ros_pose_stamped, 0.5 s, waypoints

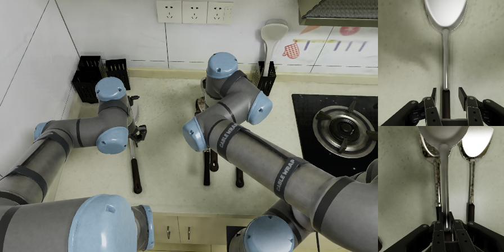R 362 -120 143, 0 0 -100, 0 -100 0, 14. L 325 169 80, 0 0 -100, 26 -97 0, 45. Camera -157 -55 994, 53 2 -85, 4 -100 0
right_pose: {position: {x: 0.3617, y: -0.1200, z: 0.1429}, orientation: {x: 1.000, y: 0.000, z: 0.000, w: 0.002}}
right_gripper: {position: 0.0142}
left_pose: {position: {x: 0.3252, y: 0.1687, z: 0.0799}, orientation: {x: -0.992, y: -0.130, z: -0.001, w: 0.000}}
left_gripper: {position: 0.0445}

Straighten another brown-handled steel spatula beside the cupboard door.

right_pose: {position: {x: 0.3620, y: -0.1198, z: 0.1434}, orientation: {x: 1.000, y: 0.000, z: 0.000, w: 0.001}}
right_gripper: {position: 0.0002}
left_pose: {position: {x: 0.3317, y: 0.1703, z: 0.0167}, orientation: {x: -0.992, y: -0.129, z: 0.001, w: 0.000}}
